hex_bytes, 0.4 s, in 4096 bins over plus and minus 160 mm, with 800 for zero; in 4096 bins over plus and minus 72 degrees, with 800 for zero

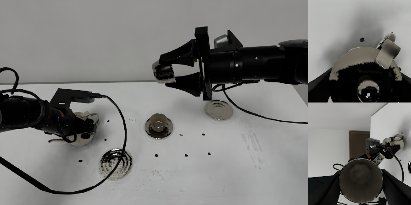R 24 247 317, -95 22 23, 24 97 4, 55. L -241 490 349, 6 90 42, 99 0 -15, 82. Camera 538, -2 73 68, 100 2 0

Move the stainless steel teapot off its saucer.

8008008008008008009E57FF8077FC7FA807802012
